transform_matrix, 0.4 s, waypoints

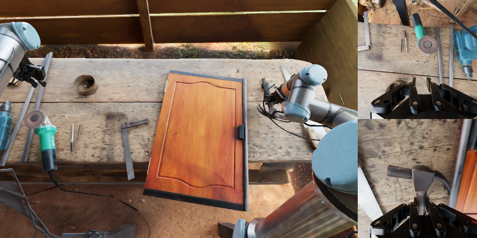R 633 -474 58, 24 -4 -97, 16 99 0, 26. L 665 607 177, -12 -3 -99, -7 100 -2, 34. Camera 173 1 820, 44 -2 -90, -1 -100 1
right matrix: -0.957 0.164 0.241 0.633 0.160 0.986 -0.036 -0.474 -0.243 0.004 -0.970 0.058; gripper: 0.026
left matrix: -0.990 -0.074 -0.118 0.665 -0.071 0.997 -0.028 0.607 0.120 -0.020 -0.993 0.177; gripper: 0.034

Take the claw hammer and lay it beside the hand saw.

right matrix: -0.852 0.157 0.499 0.619 0.139 0.988 -0.073 -0.470 -0.504 0.007 -0.864 0.024; gripper: 0.005
left matrix: -0.984 -0.104 -0.143 0.692 -0.104 0.995 -0.006 0.717 0.143 0.009 -0.990 0.102; gripper: 0.039
